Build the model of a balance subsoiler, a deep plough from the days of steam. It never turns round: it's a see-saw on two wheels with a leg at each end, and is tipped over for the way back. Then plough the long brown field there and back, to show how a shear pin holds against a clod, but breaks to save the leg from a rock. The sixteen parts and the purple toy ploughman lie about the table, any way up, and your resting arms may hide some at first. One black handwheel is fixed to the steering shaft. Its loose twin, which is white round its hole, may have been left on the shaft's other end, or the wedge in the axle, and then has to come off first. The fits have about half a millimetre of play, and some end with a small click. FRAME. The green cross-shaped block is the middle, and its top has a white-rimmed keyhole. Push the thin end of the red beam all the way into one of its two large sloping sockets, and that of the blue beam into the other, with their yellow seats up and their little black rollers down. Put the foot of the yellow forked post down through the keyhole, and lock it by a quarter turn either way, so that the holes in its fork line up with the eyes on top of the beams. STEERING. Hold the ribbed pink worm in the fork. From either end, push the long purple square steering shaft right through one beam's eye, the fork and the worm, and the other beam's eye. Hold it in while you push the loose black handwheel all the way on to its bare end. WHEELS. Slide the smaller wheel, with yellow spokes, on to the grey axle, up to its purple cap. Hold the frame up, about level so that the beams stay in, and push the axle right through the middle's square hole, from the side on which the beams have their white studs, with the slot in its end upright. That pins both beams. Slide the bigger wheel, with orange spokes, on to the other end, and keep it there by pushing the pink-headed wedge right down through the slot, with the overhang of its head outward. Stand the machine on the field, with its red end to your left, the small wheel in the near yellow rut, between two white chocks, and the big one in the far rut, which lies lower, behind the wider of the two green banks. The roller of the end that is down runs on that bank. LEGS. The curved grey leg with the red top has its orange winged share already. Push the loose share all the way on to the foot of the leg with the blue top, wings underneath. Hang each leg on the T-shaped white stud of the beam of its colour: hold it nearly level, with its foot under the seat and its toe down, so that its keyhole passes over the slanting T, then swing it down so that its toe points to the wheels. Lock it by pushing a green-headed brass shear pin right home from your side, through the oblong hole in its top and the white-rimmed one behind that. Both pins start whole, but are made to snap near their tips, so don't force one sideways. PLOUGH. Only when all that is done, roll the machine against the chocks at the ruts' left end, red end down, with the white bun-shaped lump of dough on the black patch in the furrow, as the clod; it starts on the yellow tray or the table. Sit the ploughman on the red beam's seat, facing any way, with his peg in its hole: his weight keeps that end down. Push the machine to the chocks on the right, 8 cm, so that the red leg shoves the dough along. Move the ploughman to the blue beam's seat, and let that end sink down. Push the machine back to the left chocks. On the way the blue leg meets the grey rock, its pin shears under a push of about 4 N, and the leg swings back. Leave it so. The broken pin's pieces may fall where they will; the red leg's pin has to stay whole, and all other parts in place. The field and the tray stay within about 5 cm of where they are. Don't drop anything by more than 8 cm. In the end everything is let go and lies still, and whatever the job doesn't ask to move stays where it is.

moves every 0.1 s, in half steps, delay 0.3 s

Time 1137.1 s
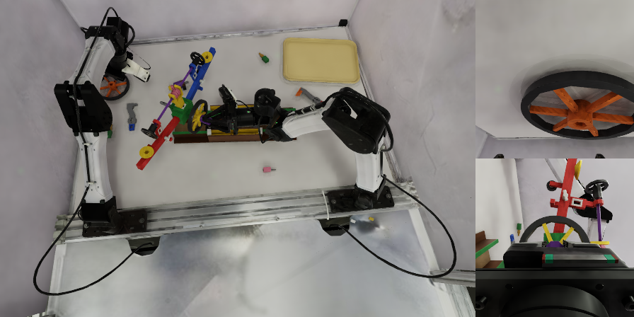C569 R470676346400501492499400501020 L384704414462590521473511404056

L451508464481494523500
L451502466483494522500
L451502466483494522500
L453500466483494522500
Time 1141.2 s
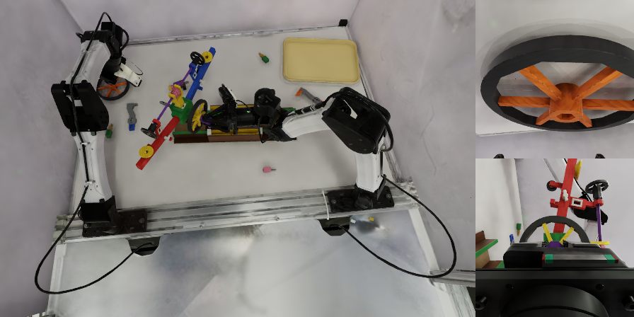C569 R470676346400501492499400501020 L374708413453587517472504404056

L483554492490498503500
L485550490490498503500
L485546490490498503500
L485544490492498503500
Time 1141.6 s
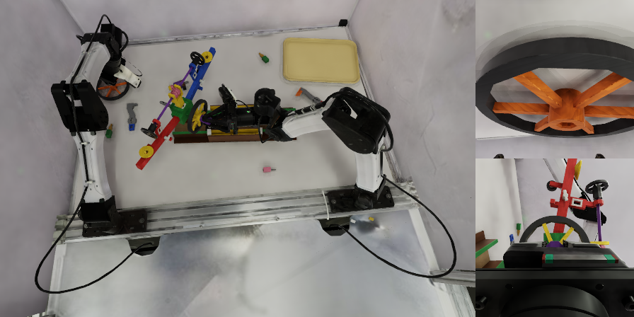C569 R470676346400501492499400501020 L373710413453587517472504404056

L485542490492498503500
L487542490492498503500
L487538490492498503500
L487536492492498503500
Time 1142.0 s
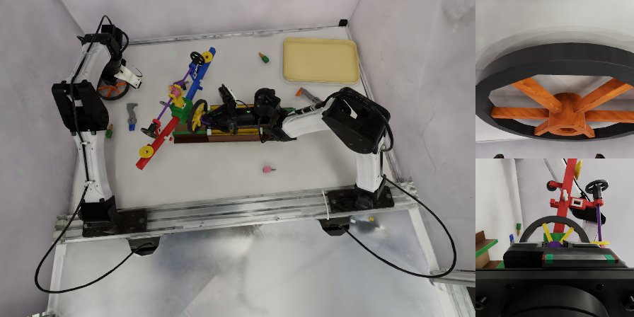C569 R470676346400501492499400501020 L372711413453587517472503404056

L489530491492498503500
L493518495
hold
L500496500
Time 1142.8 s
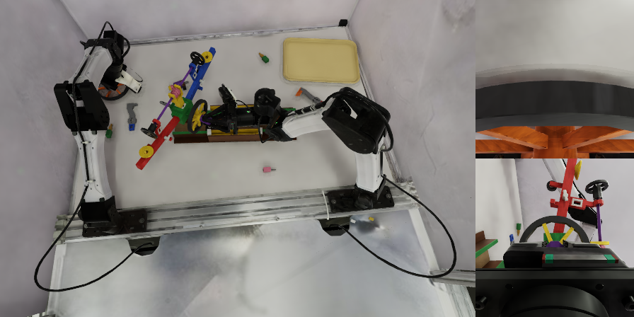C569 R470676346400501492499400501020 L370716412452587513473499404056

L502496500500500500460
L502496502502500500475
L502496502502500500474
L502496502502500500474
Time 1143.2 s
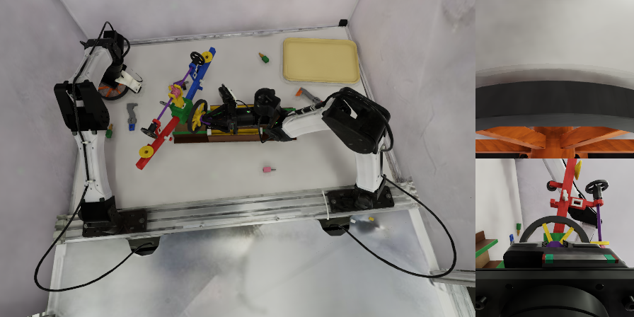C569 R470676346400501492499400501020 L370716412451586513473499404027

L502496502
L502496502
L502496502
L502496502
L502496502
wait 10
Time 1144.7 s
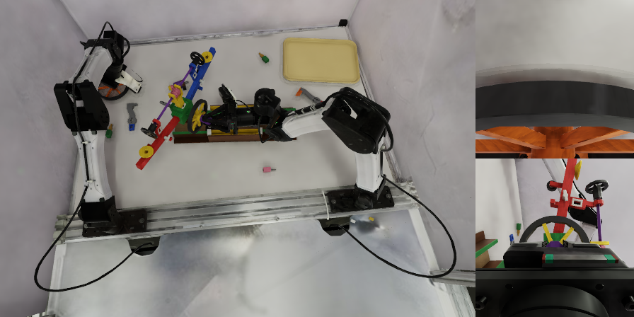C569 R470676346400501492499400501020 L370716412451586513473499404027

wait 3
R534488501498498498490 L504488503502500502490
R567476505496498499490 L507478505504502503490
R602460507 L503488504502500502490
R624448508 L496502499500500500490
R628446507498498500490
R623456500496496499490
R620474492493492493490 L509468505504500497490
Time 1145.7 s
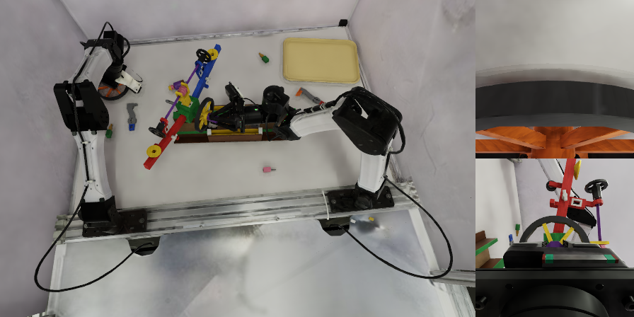C569 R478671347400500492500400501020 L370716412451586513473499404027

R618488490488492489490 L519438510508500497490
R616494491486492488490 L531412508511500490490
R612496489484492488490 L539388507516502486490
R594508491482492486490 L580378491532508465490
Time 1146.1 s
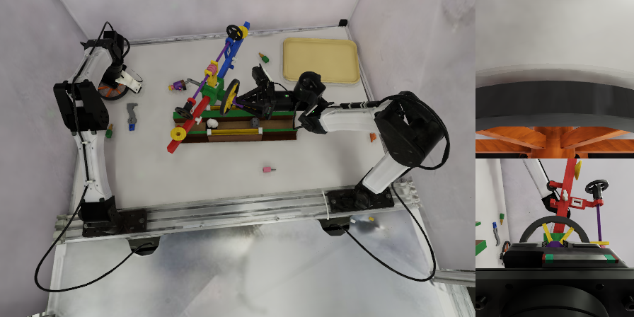C569 R499655350400493493507400495020 L370716411451586513473499404027

R577520490478492485490 L614370477545516448490
R537534493478494485490 L648372460559524432490
R506546497478494485490 L668372475574530421490
R492554501476496485490 L680382488579538415490
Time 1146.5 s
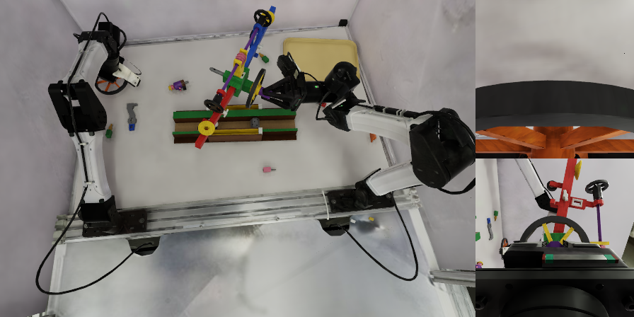C569 R516646351401491492510401489020 L377704408460590519472508404027

R491554505476500485490 L685392495577544411490
R491552507478500487490 L689394497575554409490
R491550507478500487490 L693386494573560410490
R491550507478500487490 L698376488569570412490
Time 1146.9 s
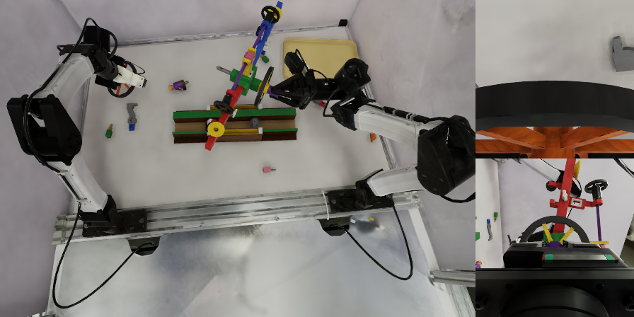C569 R518645349401492490509401490020 L395689398490589545470541414027

R491550507478500487490 L699366481567576414490
R491546505480500489490 L700370473564584419490
R494536503485500490490 L699380461558590422490
R498522500491502495490 L695370452559598430490
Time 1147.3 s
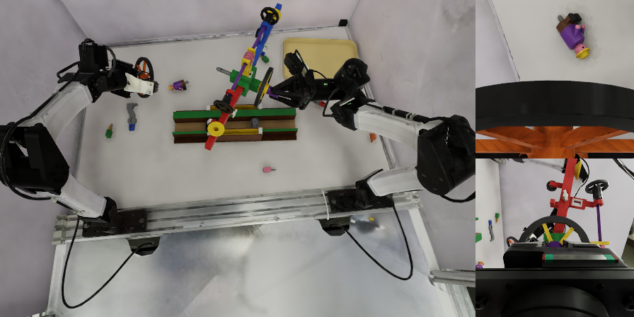C569 R517647350401493490507401493020 L422678392539564566475576440027

R500512500 L692352444564604435490
R502506502 L679366436559604446490
L664394428554602454490
L625426437544582468490
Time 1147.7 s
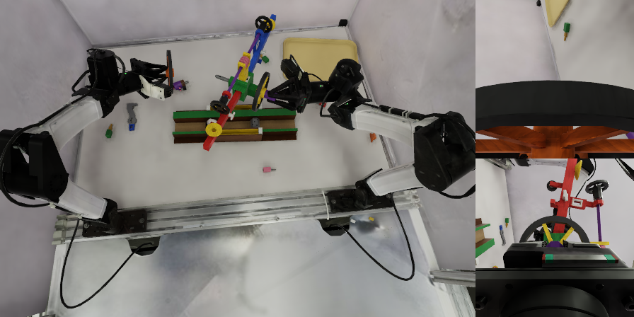C569 R516651350401497490503400500020 L446666387574534557484593466026

L590448446537562477490
L561466458526540486490
R502496500 L548474469517524490490
R500494500 L536482483511516494490
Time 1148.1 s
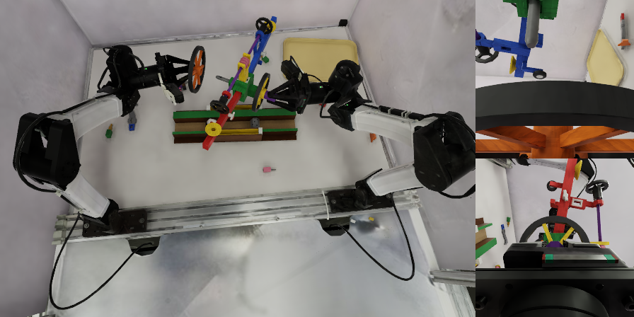C569 R517652350400497491503400501020 L470654378597506522496600493027

R500496500 L523490493505510495490
R500496500 L514496502504508497490
L511498505502506498490
L511500505502506498490
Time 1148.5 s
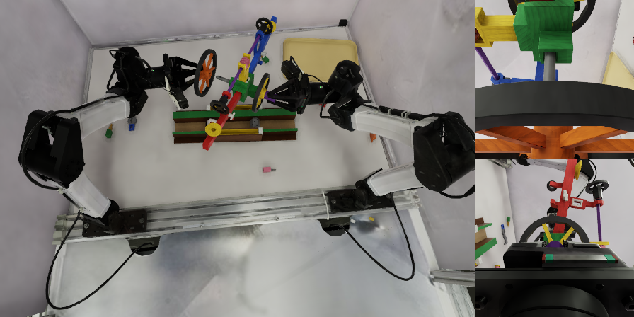C569 R517652350400497491503400500020 L475651374599502515498600500027

L511500505500506498490
L508500503500506498490
L508496501
L506494497
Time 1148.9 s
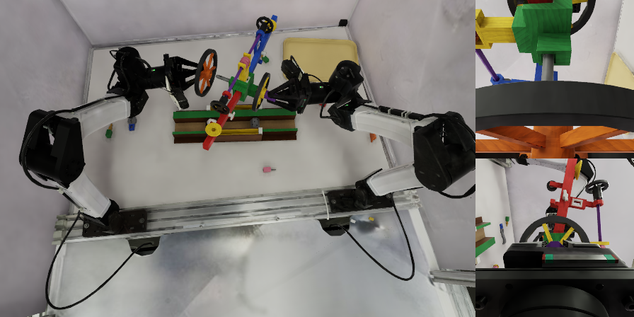C569 R517651350400496491504400499020 L475651374599501514499600501027

L504494497
hold
hold
L498502502
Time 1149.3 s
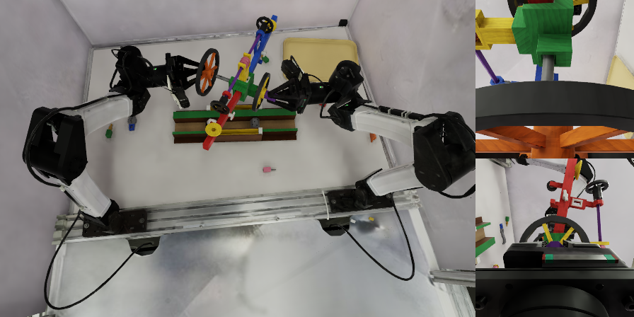C569 R517651350400496491504400499020 L476650374599500512500600501027

hold
L503496496503498504490
L507492491503498506490
L511492490503498508490
L513492492501498506490
L507486495
L502484498503496504490
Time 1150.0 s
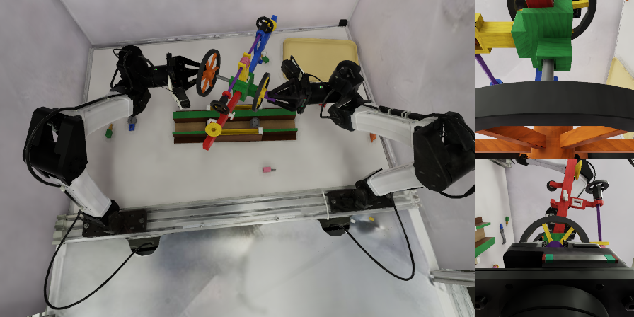C569 R517651350400496491504400499020 L477651373599501511499600501027

L498484498504496501490
L496484499504496501490
L496484499506496501490
L496484497506496501490
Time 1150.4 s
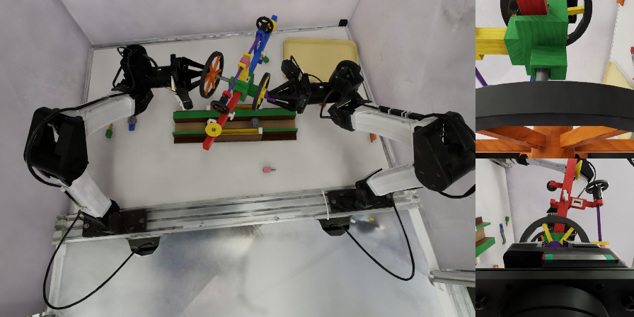C569 R517651350400496491504400499020 L479652373599503510497600499027

L496482497506496499490
L497482496506496499490
L497488496
hold
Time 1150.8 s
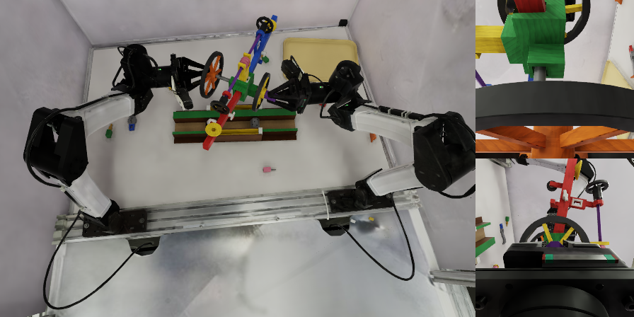C569 R517651350400496491504400499020 L479652373599504511496600500027

L500508500
L502510500
L502510500
L504514499494504501490
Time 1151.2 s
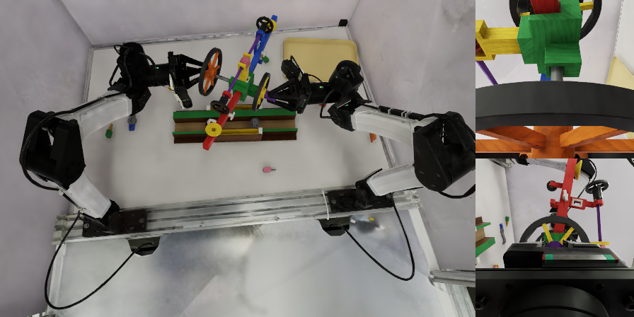C569 R517651350400496491504400499020 L479648372599503513497600503027

L508520499490508499490
L508520499490508499490
L508526501490506499490
L508530501490504499490
L506534503490502501490
L506534501490502501490
L506534501490500501490
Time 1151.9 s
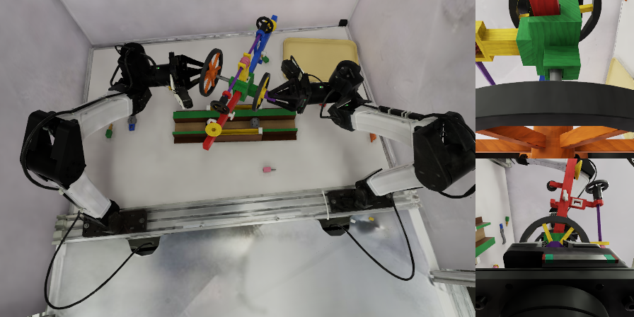C569 R517651350400496491504400499020 L479649372599503512497600501027

L508532501490500501490
L510532501492500501490
L510528503492500501490
L512526502492500501490
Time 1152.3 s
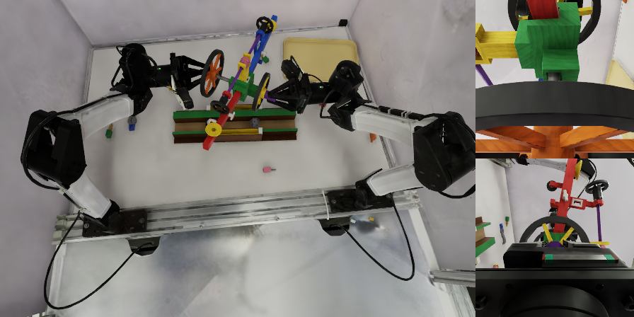C569 R517651350400496491504400499020 L480649371599503511497600500027

L512528500492500501490
L516526500492500501490
L518524500492500501490
L514524502492500501490
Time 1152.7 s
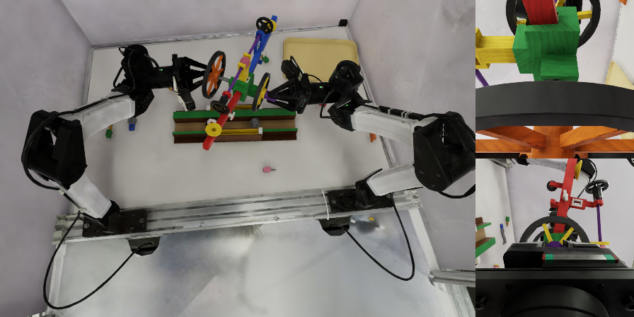C569 R517652350400497491503400499020 L481650371599503511497600501027

L514524502492500499490
L514522500492500499490
L512522500494500499490
L514520502
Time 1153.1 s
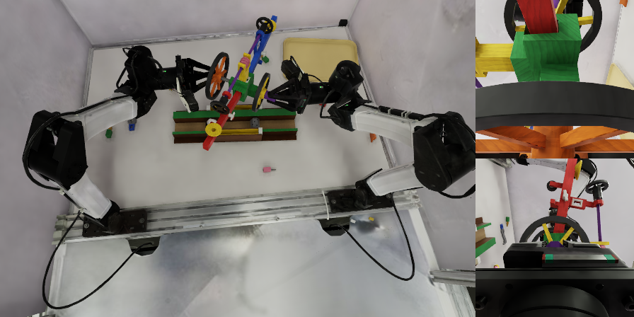C569 R517652350400497491503400500020 L484650370599503511497600501027

L517516504
L515516504
L519514504
L519512504498500498490
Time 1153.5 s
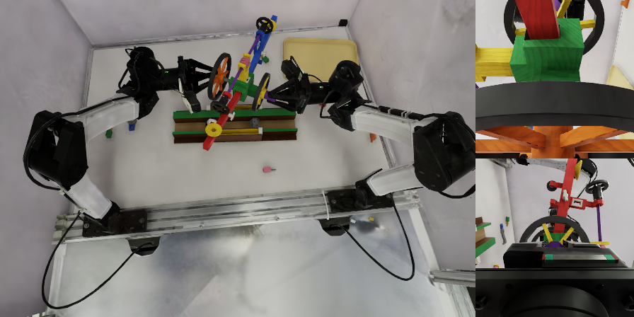C569 R517652350400497491503400499020 L485649369599503511497600500027

L517512506
L517514504
L517516504496500501490
L515516504
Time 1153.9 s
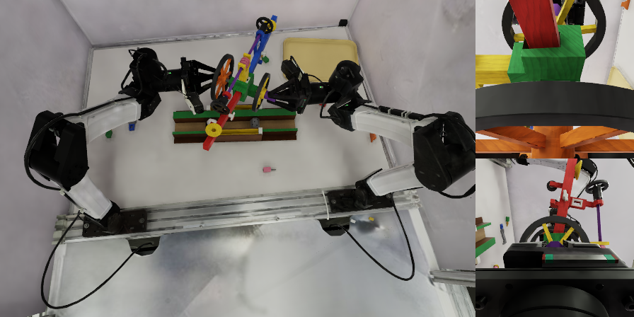C569 R517651350400497491503400499020 L487650368599503511497600500027

L514516500496504501490
L512518498496506501490
L511516494496508501490
L513516490496510501490
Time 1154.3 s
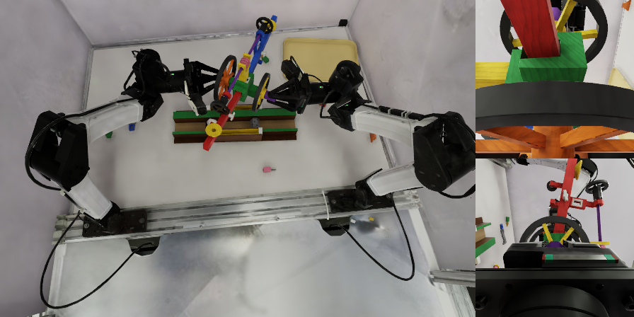C569 R517651350400497491503400499020 L489650367599503511497600500027

L513512492498508500490
L511506492500506500490
L511500494502506500490
L511500494
L511500494
L511500494
L508500499502502500490
L503500506
L501500508502500498490
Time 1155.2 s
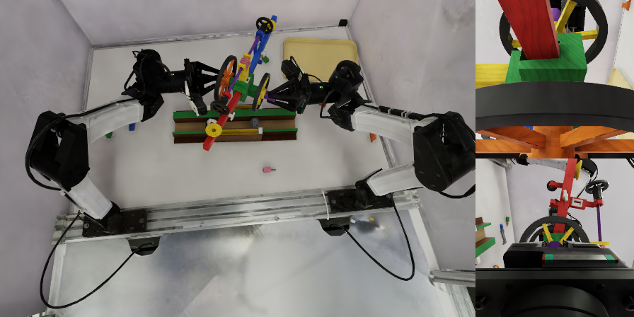C569 R517651350400497491503400499020 L489650367599503511497600500027

L501500508
L501500508
L501500506
L501500506
L501500506
L501500506
L501500506
L501500506
L501500504
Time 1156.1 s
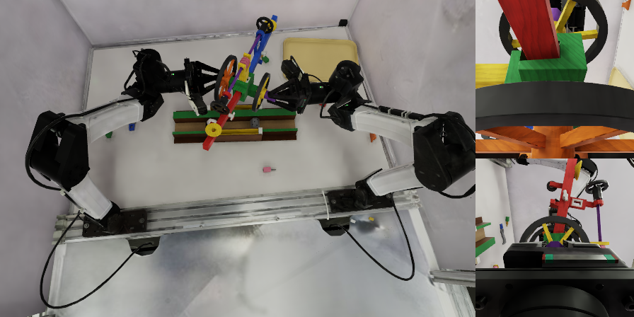C569 R517651350400497491504400499020 L489649367599503511497600501027

hold
R499500496
R499500496
R499500496
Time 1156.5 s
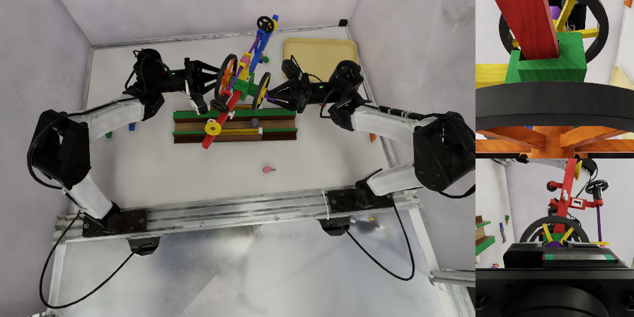C569 R517651351400497492504400499020 L489649368599502511498600502027

R499500496 L501514494496502503518
R499500496 L503528490494504503518
R499500496 L501514496498502502518
L500500502500498500500
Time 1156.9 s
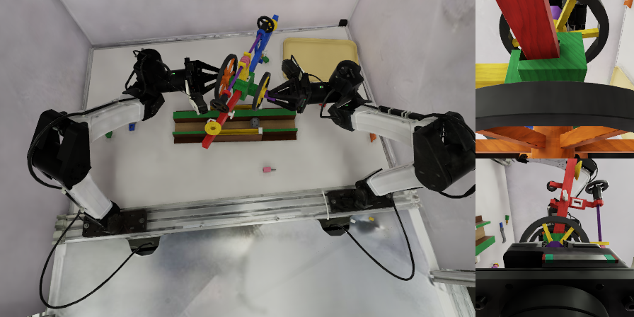C569 R517651351400497492504400499020 L489649368599502511498600501027

L481510492494502503500
L463518481490504503500
L442486486492504503500
L424452488494504501500
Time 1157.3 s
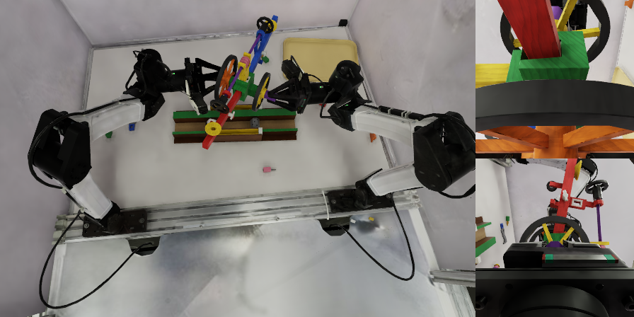C569 R517652350400497492503400500020 L490649368599502511498600502044

L421404496494500501500
L429372495490498501500
L457418482458496506500
L473484467423492510500
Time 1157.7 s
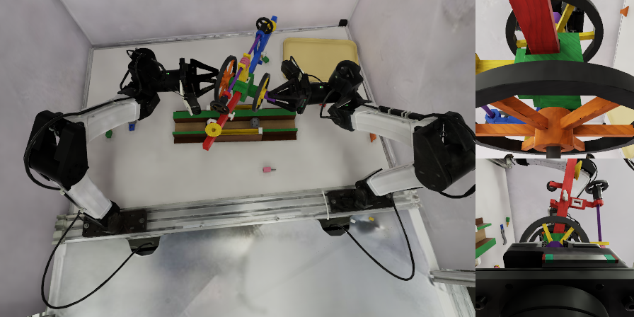C569 R517652350400497491503400500020 L484648367600502508498600500044

L483572462393490516500
L489624465379486518500
L491650465381482518500
L494650458387480517500
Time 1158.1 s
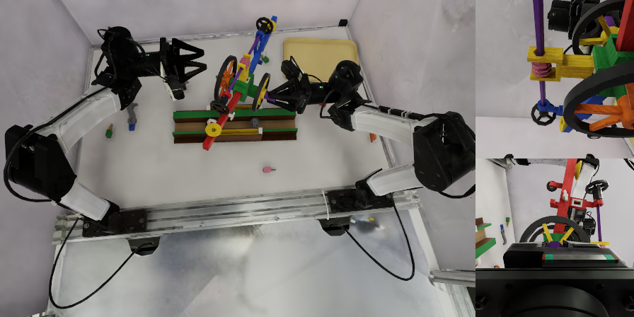C569 R517652350400497491503400500020 L478632365600503508498599484044

L489638451395478516500
L487628447399476516500
L488634443401474517500
L494642440404474519500
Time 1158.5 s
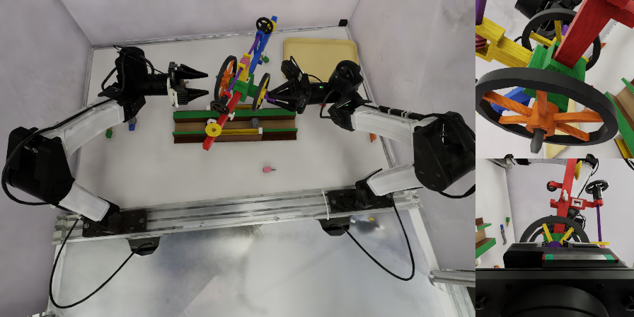C569 R517652350400497491503400500020 L479652360599514508493580440044

L506638437412474522500
L514630438422474523500
L530622439434476523500
L538624440445476526500
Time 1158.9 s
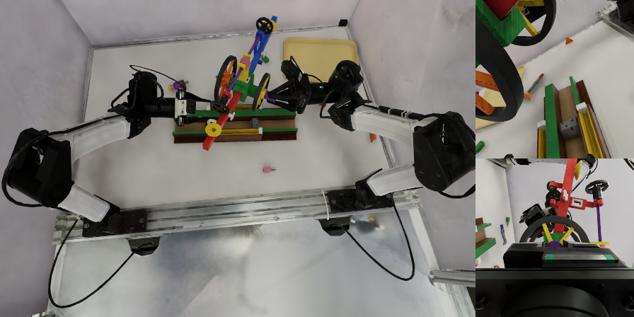C569 R517652350400497491503400500020 L479672351596526507495543410044

L551618441457478524500
L559606444469480524500
L570584450482480519500
L577566457492480513500
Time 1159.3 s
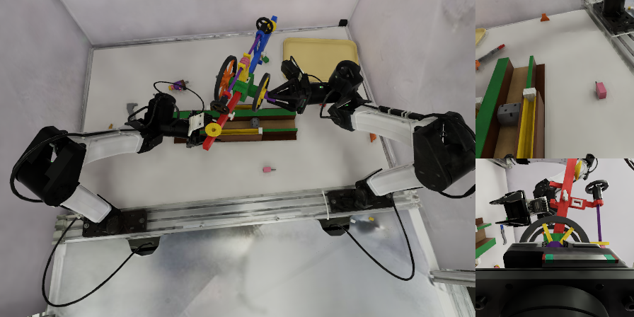C569 R517652350400497491503400500020 L486688340593537502497513401044

L576560453497480510500
L574558452499480508500
L566548467503478506500
L559540486506478503500
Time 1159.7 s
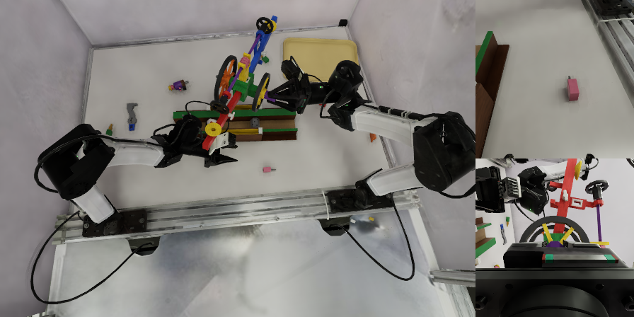C569 R517652350400497491503400500020 L499701328589547500499501400044

L546524512508478499500
L540516527508482497500
L522506527506486497500
L509500523506490499500
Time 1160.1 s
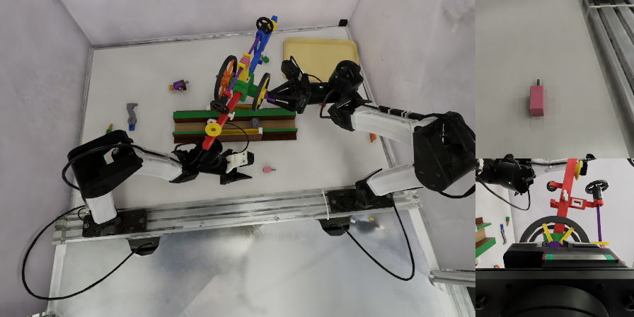C569 R517652350400497491503400500020 L510711318586551502503499400044

L500496514506492499500
L497496510506494499500
L497496510506496499500
L497496508506496499500
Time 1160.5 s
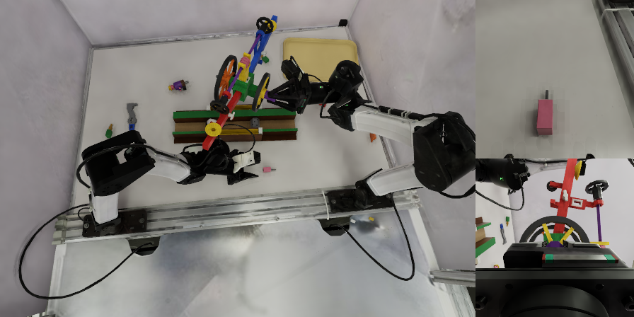C569 R517651350400497491503400499020 L514713320586550506507500400044

L495498509
L495498507
L496500503
L496502501
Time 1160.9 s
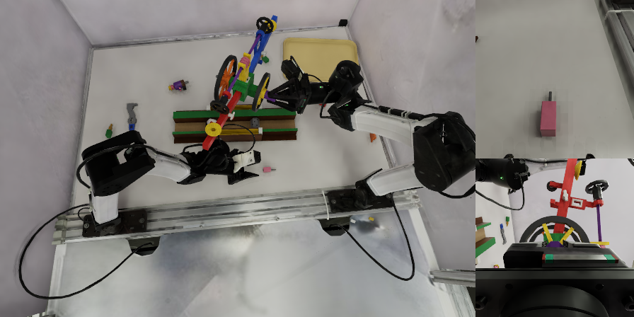C569 R517651350400497491503400499020 L514712321586550508509501400044

L496502499
L496502499
L496502499
L496502497
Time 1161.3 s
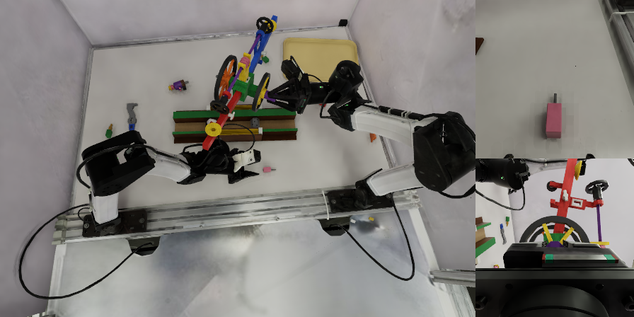C569 R517651350400497491503400499020 L514712322586549510510502401044

L496502497
L496502499
hold
hold
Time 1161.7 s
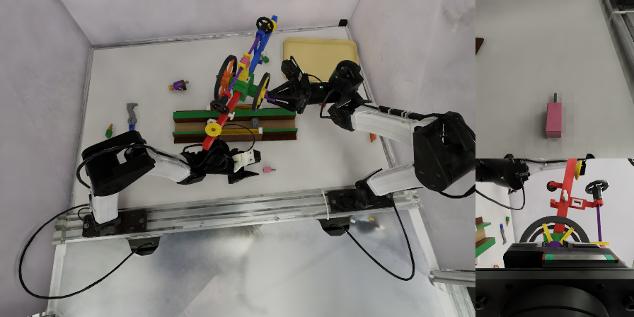C569 R517651350400497491503400499020 L514712322586550510510502401044

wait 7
L505506505498506502500
L508516511499512504500
L523516509498510502500
L538518509498504500500
L539530503496502503495
L536540499495500505495
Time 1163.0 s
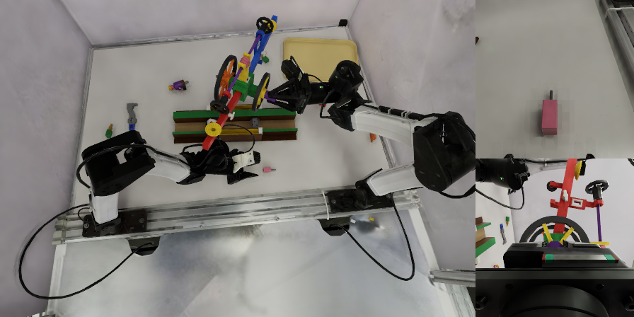C569 R517651350400497491503400499020 L514712322586550508507503400044

L534536499497500504494
L534530499
L526526501
L522528501497498504500
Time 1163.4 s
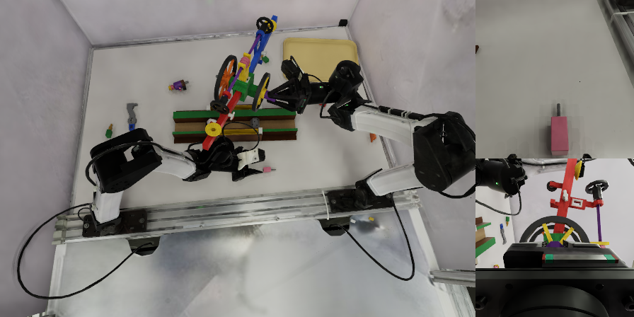C569 R517651350400497491503400499020 L518714323587549507506503400040

L518532502495496507500
L518534500495496507500
L516528502495496505500
L516524502496496503500
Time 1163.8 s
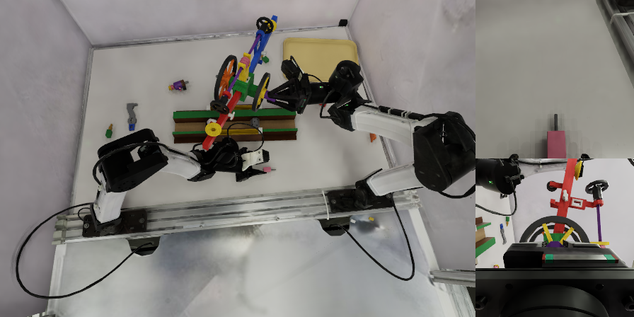C569 R517651350400497491503400499020 L522715323587549506505503400038

L514520502496496503500
L512518502
L512516502
L512516502
